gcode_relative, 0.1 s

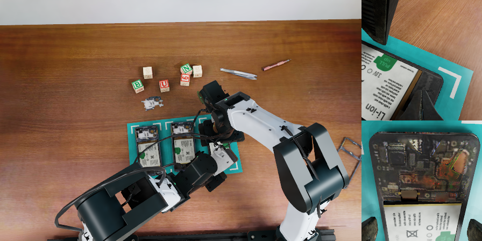R 304 -93 23, 0 0 -100, 10 -99 0, 80. L 230 -99 24, 44 -67 -60, -83 -55 0, 0. Camera 37 46 907, 35 -3 -94, -3 -100 1

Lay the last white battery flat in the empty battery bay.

T1 G91 G1 X4.8 Y2.1 Z8.8 A0.5 B-1.1 C0.1 S79.0
